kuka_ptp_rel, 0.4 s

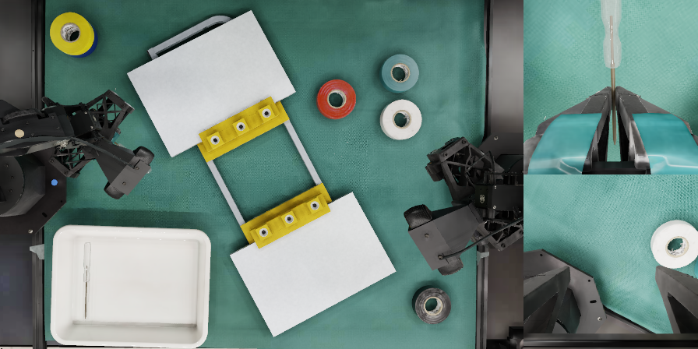R joints -1 -32 36 0 81 -35, 1 -267 220, -1 6 -100, 83 56 2, 56. L joints 23 -17 56 0 51 63, 82 290 61, -1 1 -100, -77 63 1, 2. Camera 33 20 884, -2 -2 -100, 2 -100 2

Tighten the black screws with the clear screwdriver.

L: PTP_REL {A1 -8.50, A2 -7.80, A3 -1.97, A4 0.14, A5 -9.72, A6 -10.83}
L: GRIP(0.0)
